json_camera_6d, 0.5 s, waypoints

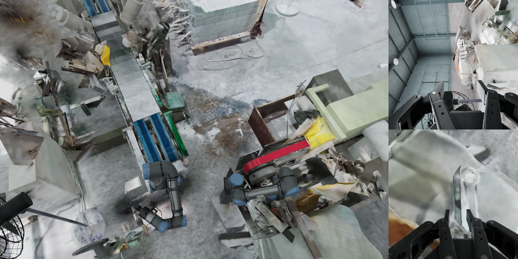R 680 795 2520, -12 67 74, -91 -37 19, 33. L -452 498 1749, -82 -52 23, -3 46 89, 60. Camera 2627, 2 -45 -89
{"right": {"position": [0.680, 0.795, 2.520], "rotation": [-0.404, 0.645, -0.648, -0.907, -0.373, 0.194], "gripper": 0.033}, "left": {"position": [-0.452, 0.498, 1.749], "rotation": [0.565, -0.726, 0.393, -0.033, 0.456, 0.889], "gripper": 0.060}}

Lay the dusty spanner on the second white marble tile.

{"right": {"position": [0.682, 0.798, 2.525], "rotation": [-0.394, 0.661, -0.639, -0.911, -0.372, 0.178], "gripper": 0.032}, "left": {"position": [-0.452, 0.497, 1.749], "rotation": [0.565, -0.725, 0.394, -0.033, 0.457, 0.889], "gripper": 0.060}}
